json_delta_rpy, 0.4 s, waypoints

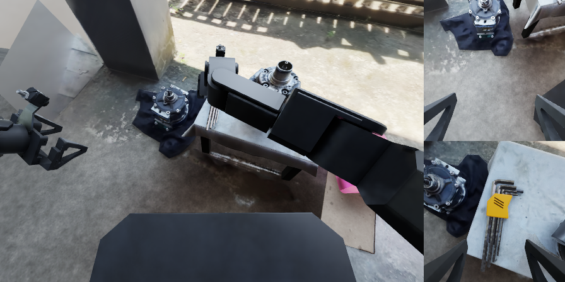R 647 6 336, 43 2 -90, -4 -100 -5, 70. L 452 369 391, 47 -33 -82, -58 -82 0, 99. Base. Camera 220 24 783, 50 0 -87, 0 -100 0

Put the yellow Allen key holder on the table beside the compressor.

{"right": {"position": {"x": -11.0, "y": 1.9, "z": 7.3}, "rotation": {"roll": -0.1, "pitch": -2.6, "yaw": 1.4}, "grip": 0.72}, "left": {"position": {"x": 0.2, "y": 0.1, "z": -0.1}, "rotation": {"roll": 0.0, "pitch": 0.0, "yaw": -0.1}, "grip": 1.00}, "base": {"forward": 0.0, "left": -0.1, "turn_left": 0.0}}
